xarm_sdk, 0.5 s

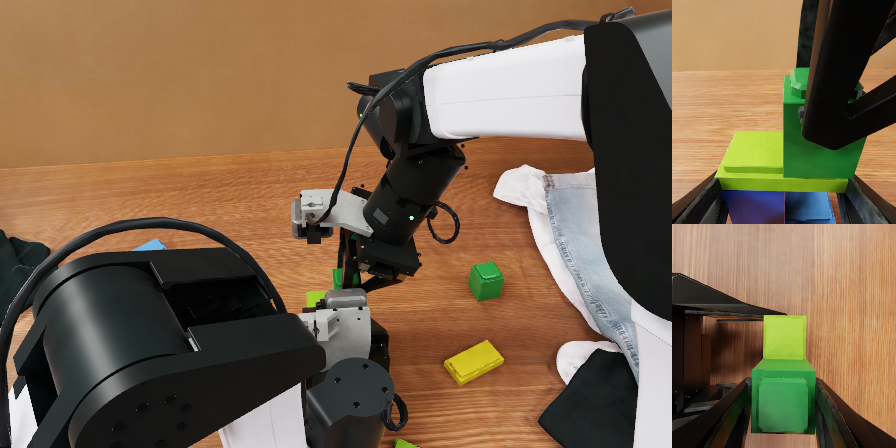R 346 -61 100, 0 44 -90, 100 0 0, 31. L 336 -42 50, 100 1 -8, 1 -100 -2, 61. Camera -56 -36 543, 75 -3 -66, -6 -100 -3
right.set_servo_cartesian([346.3, -60.6, 99.7, -179.9, -26.4, 90.1])
right.set_gripper_position(278)
left.set_servo_cartesian([335.7, -42.4, 50.0, -169.0, -85.2, -10.5])
left.set_gripper_position(556)

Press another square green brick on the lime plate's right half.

right.set_servo_cartesian([347.0, -60.7, 101.3, -180.1, -26.6, 90.2])
right.set_gripper_position(444)
left.set_servo_cartesian([335.7, -42.5, 50.0, -168.8, -85.1, -10.8])
left.set_gripper_position(465)
